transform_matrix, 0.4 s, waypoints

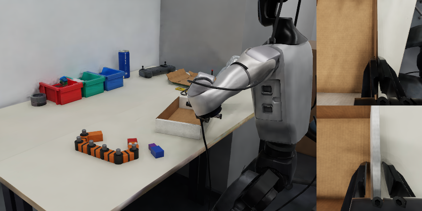R 303 -91 15, 53 16 -83, 30 -95 1, 28. L 193 64 39, 19 -62 -76, -96 -29 0, 3. Camera -319 966 478, 58 -73 -35, -78 -62 0
right matrix: 0.793 0.300 0.531 0.303 0.252 -0.954 0.162 -0.091 0.555 0.005 -0.832 0.015; gripper: 0.028
left matrix: 0.224 -0.956 0.188 0.193 -0.730 -0.292 -0.617 0.064 0.645 0.001 -0.764 0.039; gripper: 0.003

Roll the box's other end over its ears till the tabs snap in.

right matrix: 0.723 0.326 0.610 0.302 0.248 -0.945 0.212 -0.089 0.645 -0.002 -0.764 0.043; gripper: 0.030
left matrix: 0.227 -0.956 0.184 0.194 -0.734 -0.292 -0.613 0.065 0.640 0.004 -0.768 0.039; gripper: 0.000
